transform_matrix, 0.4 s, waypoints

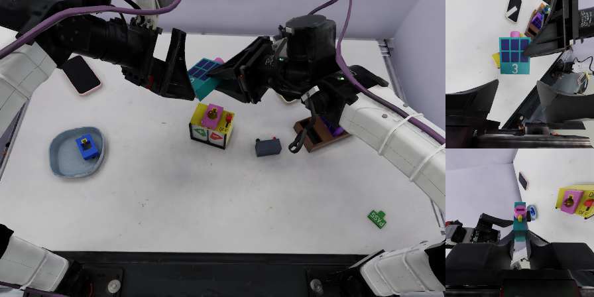R 364 5 263, 50 74 -44, -25 -36 -90, 26. L 335 84 278, 29 -70 -65, -64 -65 41, 95. Camera -2 8 698, 44 -3 -90, 0 -100 3
right matrix: 0.826 -0.254 0.503 0.364 -0.563 -0.361 0.743 0.005 -0.007 -0.897 -0.441 0.263; gripper: 0.026
left matrix: 0.713 -0.637 0.293 0.335 -0.294 -0.651 -0.700 0.084 0.637 0.413 -0.651 0.278; gripper: 0.095

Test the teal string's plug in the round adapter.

right matrix: 0.823 -0.240 0.514 0.363 -0.567 -0.360 0.741 0.004 0.007 -0.902 -0.432 0.271; gripper: 0.000
left matrix: 0.716 -0.633 0.293 0.334 -0.293 -0.655 -0.697 0.085 0.633 0.413 -0.654 0.278
